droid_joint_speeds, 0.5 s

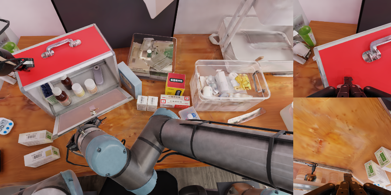R joints 145 -74 120 -176 -94 6, 260 214 144, 41 49 -77, -76 65 1, 0. L joints -67 -64 -130 -47 83 -166, 442 383 261, 48 7 -87, 13 -99 -1, 0. Camera 79 -3 753, 45 -3 -89, -3 -100 2

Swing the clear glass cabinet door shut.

[-0.04, 0.00, -0.11, 0.11, 0.02, -0.03, 1.00, 0.00, 0.00, 0.00, 0.00, 0.00, 0.00, 1.00]
